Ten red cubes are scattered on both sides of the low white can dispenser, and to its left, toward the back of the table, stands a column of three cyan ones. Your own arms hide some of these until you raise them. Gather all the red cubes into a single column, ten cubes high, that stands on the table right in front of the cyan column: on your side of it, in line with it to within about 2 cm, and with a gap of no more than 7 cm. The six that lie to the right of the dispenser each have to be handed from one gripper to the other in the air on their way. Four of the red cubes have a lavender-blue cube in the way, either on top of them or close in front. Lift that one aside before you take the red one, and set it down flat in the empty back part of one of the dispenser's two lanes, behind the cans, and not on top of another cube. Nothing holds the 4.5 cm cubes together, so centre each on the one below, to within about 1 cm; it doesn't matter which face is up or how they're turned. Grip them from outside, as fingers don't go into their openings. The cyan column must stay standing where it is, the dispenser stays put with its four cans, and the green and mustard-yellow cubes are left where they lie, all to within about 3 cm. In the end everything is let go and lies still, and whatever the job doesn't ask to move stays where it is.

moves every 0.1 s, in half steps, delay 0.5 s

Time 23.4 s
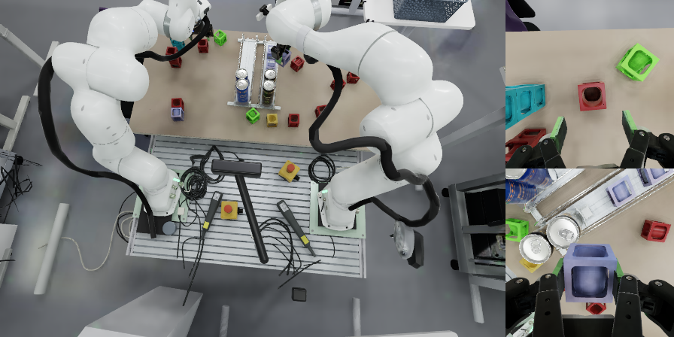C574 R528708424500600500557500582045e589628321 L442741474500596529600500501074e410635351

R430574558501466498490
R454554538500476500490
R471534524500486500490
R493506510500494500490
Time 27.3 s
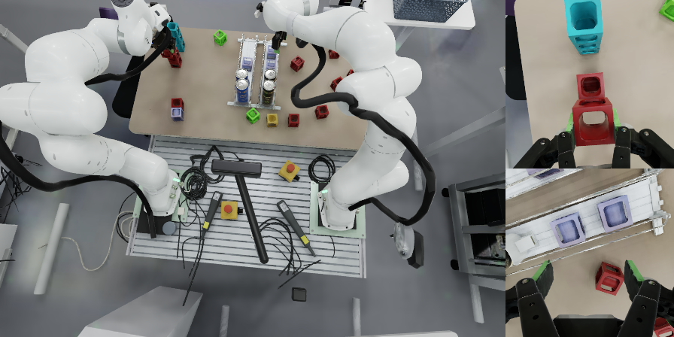C574 R535730455501600500544500590073e584642347 L409729448502596529600500492045e392626320

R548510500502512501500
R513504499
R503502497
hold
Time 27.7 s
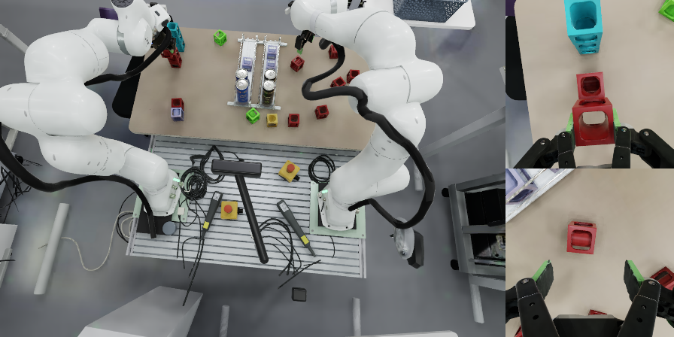C574 R563734457500600500565500576073e591638344 L409729448502596529600500492045e392626320

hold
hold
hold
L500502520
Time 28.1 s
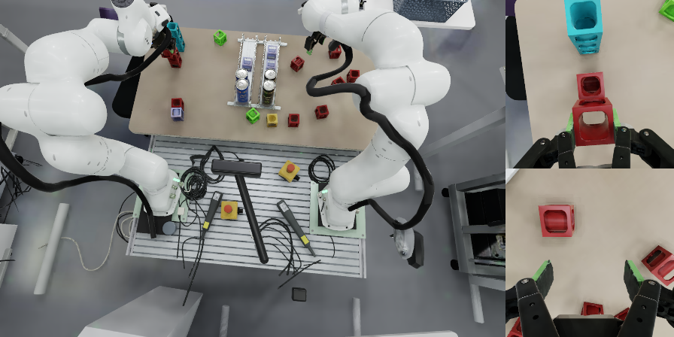C574 R572735457500600500571499571073e594637343 L409729448502596529600500492045e392626320

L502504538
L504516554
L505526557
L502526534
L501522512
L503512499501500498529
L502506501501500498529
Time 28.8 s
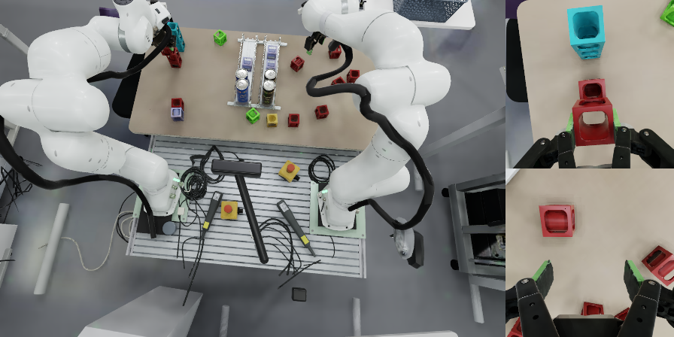C574 R571735457500600501571499571073e594637343 L409730452502596529600501493045e393626323

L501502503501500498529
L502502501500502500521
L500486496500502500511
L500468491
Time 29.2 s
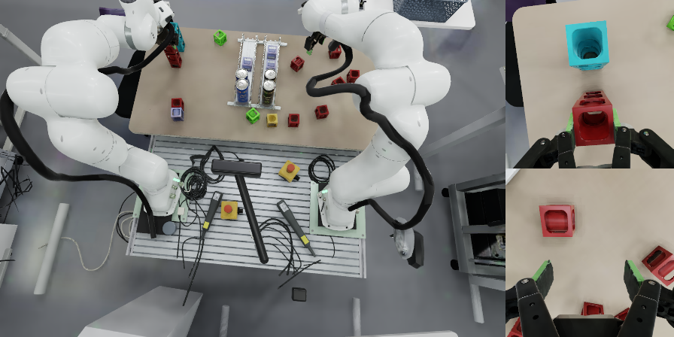C574 R571735457500600501571499571073e594637343 L410735458502596529600501493045e396627331

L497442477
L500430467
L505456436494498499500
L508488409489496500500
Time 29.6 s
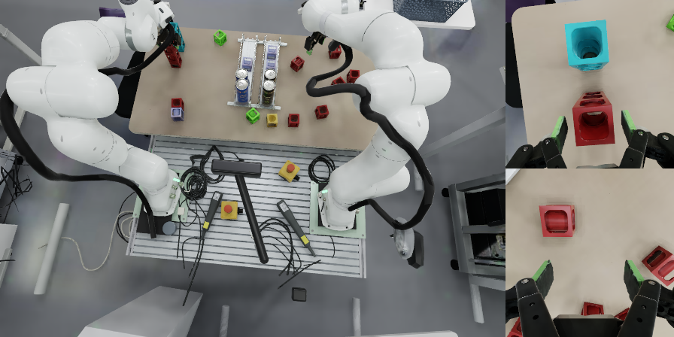C574 R571735457500600501571499571073e594637343 L410735458502595530600500492073e396627330

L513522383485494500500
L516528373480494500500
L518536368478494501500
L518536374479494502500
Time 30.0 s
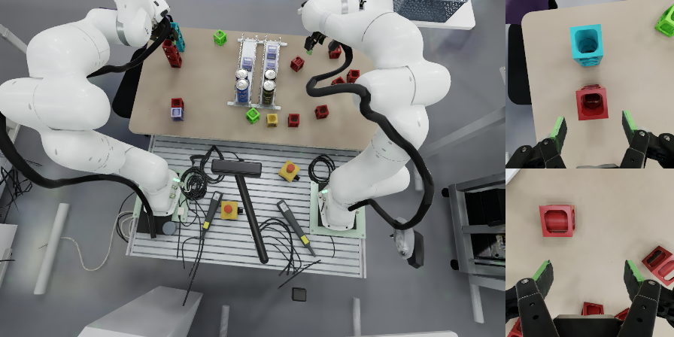C574 R571735457500600501571499571073e594637343 L410723452502596529600500492074e393626321

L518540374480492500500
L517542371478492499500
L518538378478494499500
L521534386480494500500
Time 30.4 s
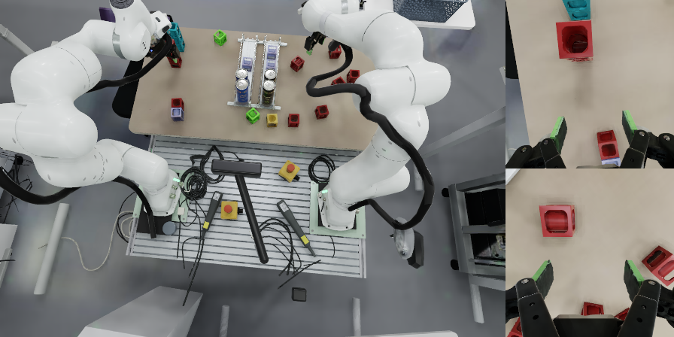C574 R571735457500600501571499571073e594637343 L413727428502599517600499497074e388627306

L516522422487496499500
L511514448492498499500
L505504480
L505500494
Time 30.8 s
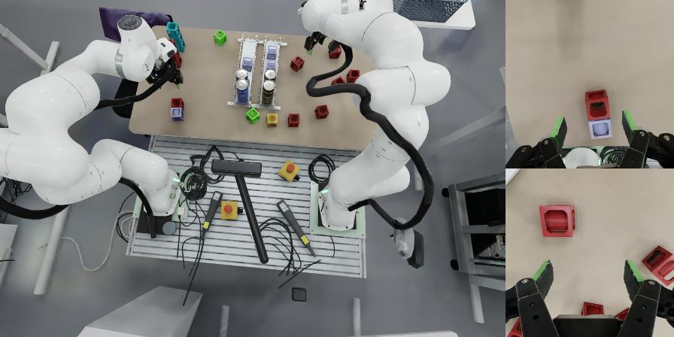C574 R571735457500600501571499571073e594637343 L416736402500600502600500502074e385630292

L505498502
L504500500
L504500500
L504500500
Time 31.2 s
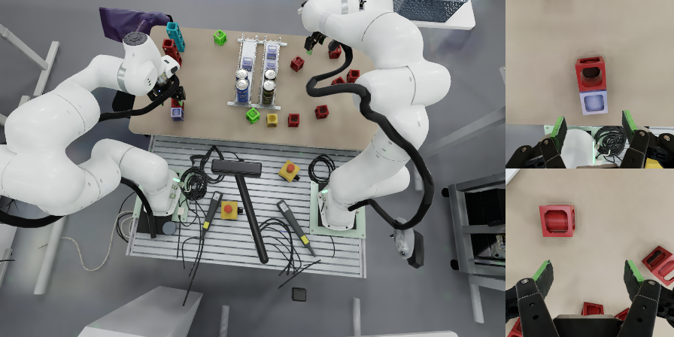C574 R571735457500600501571499571073e594637343 L418740387500600494600500505074e383633284

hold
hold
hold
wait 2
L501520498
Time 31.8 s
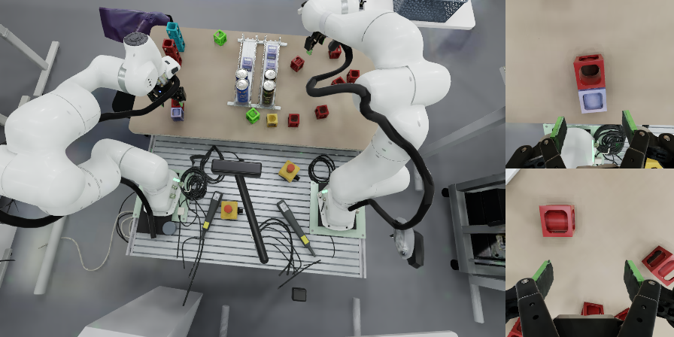C574 R571735457500600501571499571073e594637343 L418740387500600493600500505074e383633284

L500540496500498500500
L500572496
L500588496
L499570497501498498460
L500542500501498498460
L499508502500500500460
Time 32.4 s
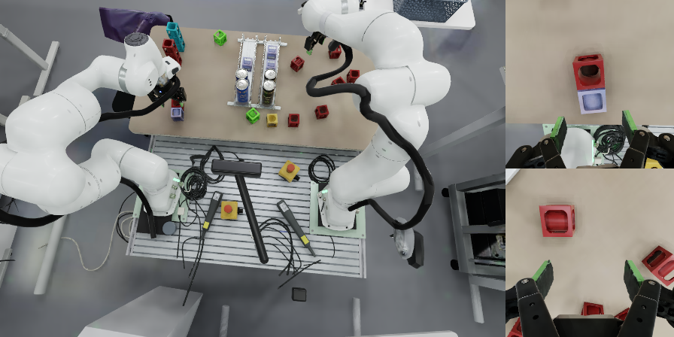C574 R571735457500600501571499571073e594637343 L418742386500600492600500505074e383632286

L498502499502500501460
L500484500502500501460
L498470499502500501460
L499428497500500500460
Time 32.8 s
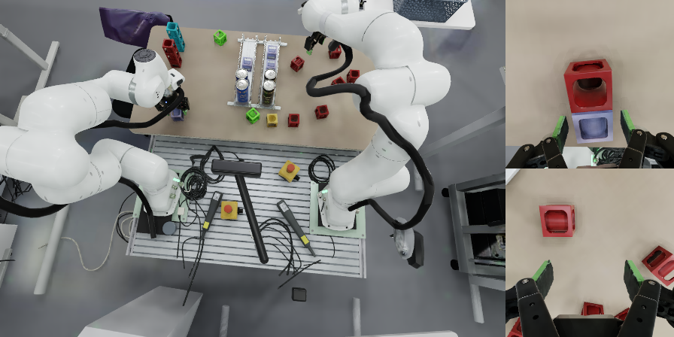C574 R571735457500600501571499571073e594637343 L418757385501600492600499506065e386629293

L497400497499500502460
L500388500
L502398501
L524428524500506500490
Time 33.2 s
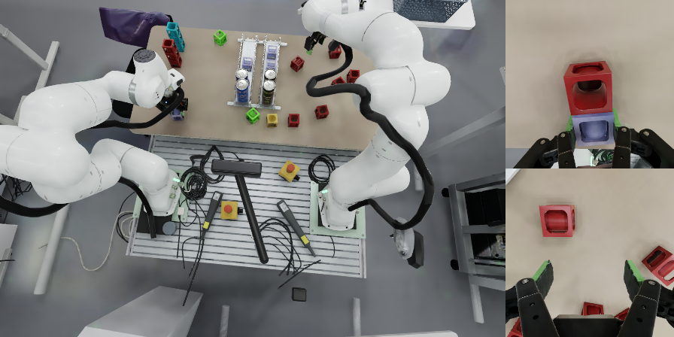C574 R571735457500600501571499571073e594637343 L419756386501600493600499506045e385629292

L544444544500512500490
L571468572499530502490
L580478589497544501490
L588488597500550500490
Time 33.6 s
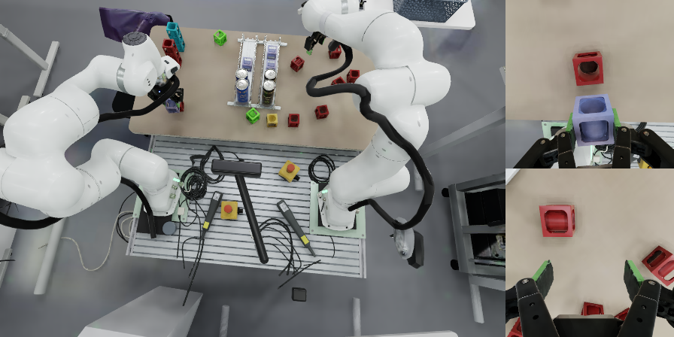C574 R571735457500600501571499571073e594637343 L419737386501600493600499506045e382633283

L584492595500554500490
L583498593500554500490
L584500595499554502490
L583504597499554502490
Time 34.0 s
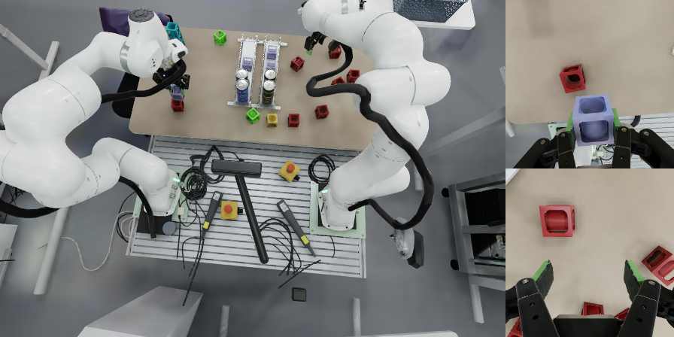C574 R571735457500600501571499571073e594637343 L429726396500600493599499489045e385630293

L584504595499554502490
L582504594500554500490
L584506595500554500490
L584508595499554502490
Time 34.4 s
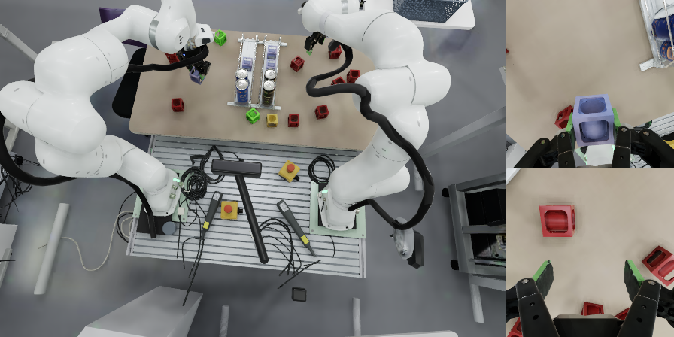C574 R571735457500600501571499571073e594637343 L448726416497600494587499451045e396626318

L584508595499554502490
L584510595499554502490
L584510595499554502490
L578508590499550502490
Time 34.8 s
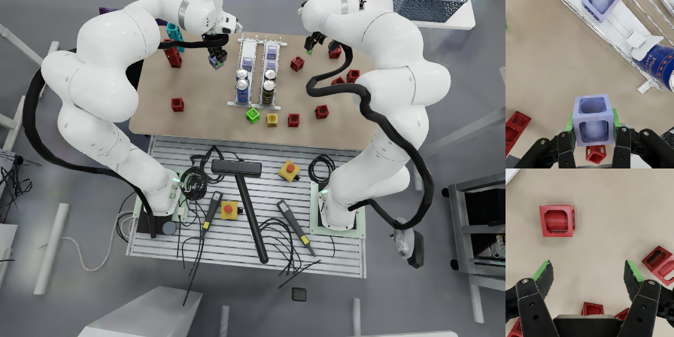C574 R571735457500600501571499571073e594637343 L466728436495600496560499420045e410631339

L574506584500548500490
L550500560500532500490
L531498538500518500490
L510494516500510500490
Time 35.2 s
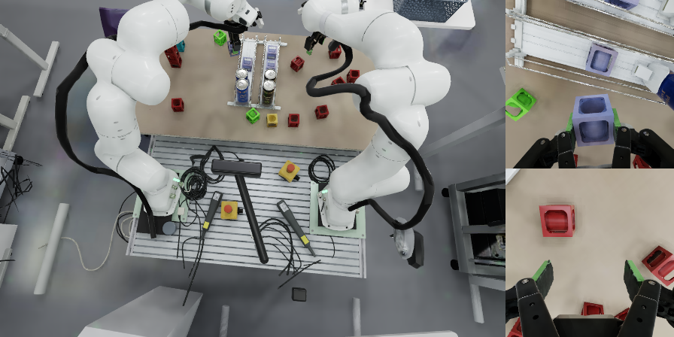C574 R571735457500600501571499571073e594637343 L484731455493600498522499403045e424643357

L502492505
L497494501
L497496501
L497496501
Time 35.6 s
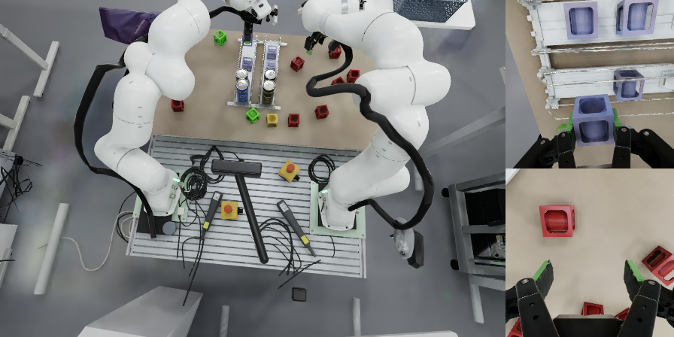C574 R571735457500600501571499571073e594637343 L497734469493600500493499400045e434661371

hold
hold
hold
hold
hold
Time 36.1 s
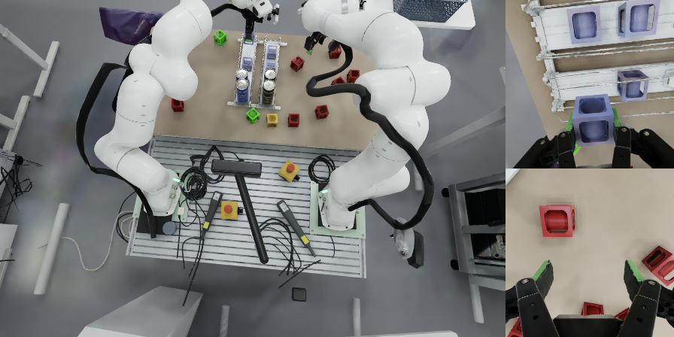C574 R571735457500600501571499571073e594637343 L498733471493600500490499400045e435664373

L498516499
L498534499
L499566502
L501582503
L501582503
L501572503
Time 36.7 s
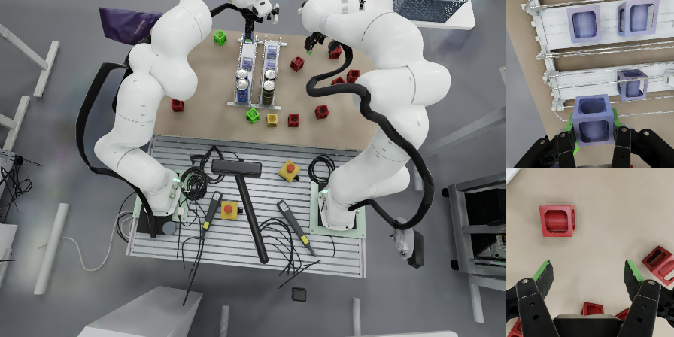C574 R571735457500600501571499571073e594637343 L498733470493600500490499400045e435664373

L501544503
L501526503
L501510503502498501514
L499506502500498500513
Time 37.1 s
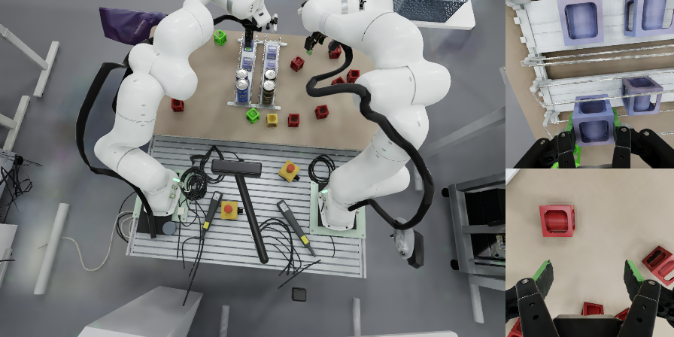C574 R571735457500600501571499571073e594637343 L498747470493600500490499400045e435664373

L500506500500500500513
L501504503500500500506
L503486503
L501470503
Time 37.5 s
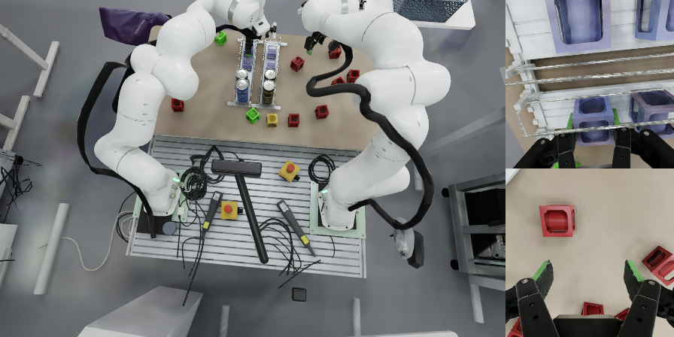C574 R571735457500600501571499571073e594637343 L498755470493600500490499400045e435666374

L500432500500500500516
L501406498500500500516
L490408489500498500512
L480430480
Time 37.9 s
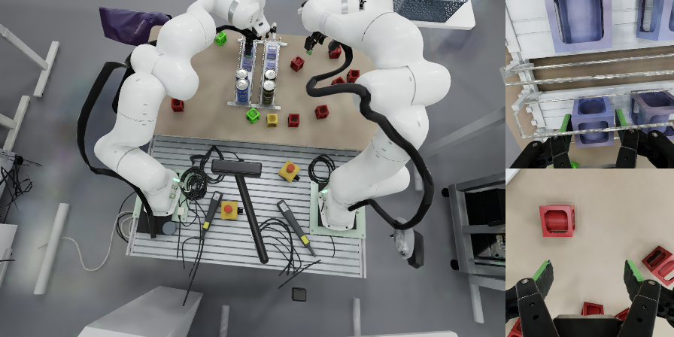C574 R571735457500600501571499571073e594637343 L498755470492600500491499400058e435666374

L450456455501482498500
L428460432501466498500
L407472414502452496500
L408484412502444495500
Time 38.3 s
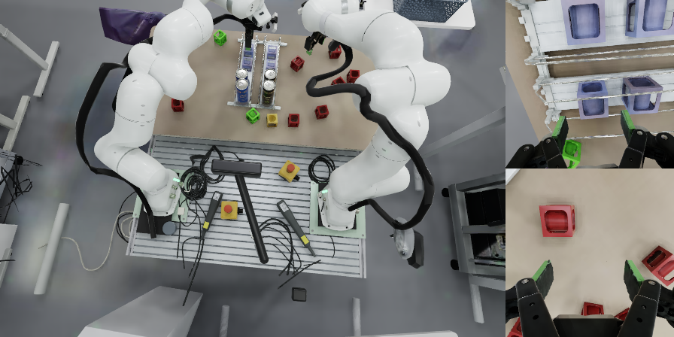C574 R571735457500600501571499571073e594637343 L498740470492600501491500400073e434662372

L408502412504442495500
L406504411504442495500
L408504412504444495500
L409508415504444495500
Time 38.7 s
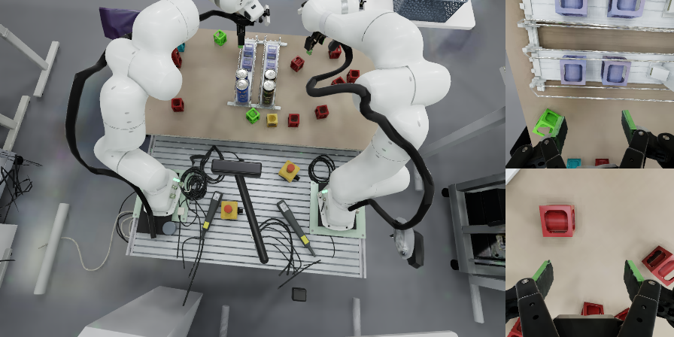C574 R571735457500600501571499571073e594637343 L486729460492600499510500400073e426648362

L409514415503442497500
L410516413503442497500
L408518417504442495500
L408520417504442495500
